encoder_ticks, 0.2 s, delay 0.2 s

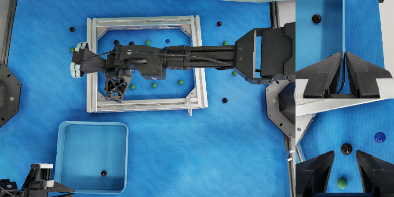R joints -6 41 -19 0 57 1, 58 88 34, 2 19 -98, 99 -11 0, 28. L joints -65 8 44 -104 -44 54, -258 193 62, 0 -73 -68, -100 0 0, 3. Camera -159 11 791, 21 -3 -98, 2 -100 3
1982,2511,1828,2044,2702,2057,28,1313,2141,2552,864,1549,2660,3

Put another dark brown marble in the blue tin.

1980,2530,1827,2043,2685,2057,28,1313,2141,2552,864,1549,2660,0
